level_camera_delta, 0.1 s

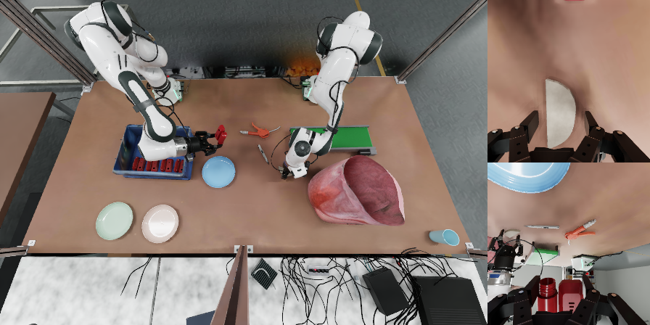R -148 824 421, 77 49 41, -48 2 88, 64. L 235 1043 318, 0 100 0, -39 0 -92, 68. Camera 1056, -1 94 34, 100 2 0

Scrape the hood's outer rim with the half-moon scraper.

R500500500500500500460 L500500500500500500460
